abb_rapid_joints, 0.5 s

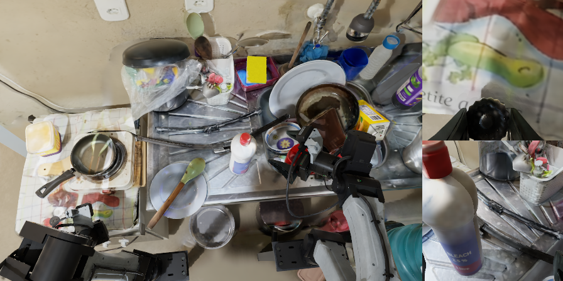R joints -17 55 34 -23 -60 -40, 263 -159 188, 59 72 -35, 77 -64 -2, 97. L joints 70 104 20 13 24 50, 147 433 -80, 48 13 -87, 27 -96 0, 32. Camera 3 46 884, 40 -2 -92, -9 -100 -1
T_ROB_R: MoveAbsJ [-17.2,55.1,33.5,-23.4,-59.9,-39.6], vmax, fine, tool0;
T_ROB_R: g_MoveTo 96.9;
T_ROB_L: MoveAbsJ [69.8,103.9,19.6,12.8,23.9,50.3], vmax, fine, tool0;
T_ROB_L: g_MoveTo 31.7;

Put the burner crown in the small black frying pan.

T_ROB_R: g_MoveTo 97.9;
T_ROB_L: MoveAbsJ [51.3,84.3,37.9,-21.1,16.2,32.8], vmax, fine, tool0;
T_ROB_L: g_MoveTo 28.3;
